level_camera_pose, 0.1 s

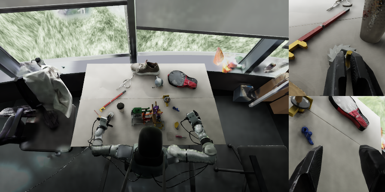R 357 996 378, -10 43 90, 81 -48 32, 46. L -247 1118 396, 32 25 92, 94 1 -33, 6. Camera 1154, 2 89 46, 100 -2 0
R589749345490543590581452532046 L438779349532525592594501467006

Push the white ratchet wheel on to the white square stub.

R589749344490543590581452532045 L440769347539524589592501460000
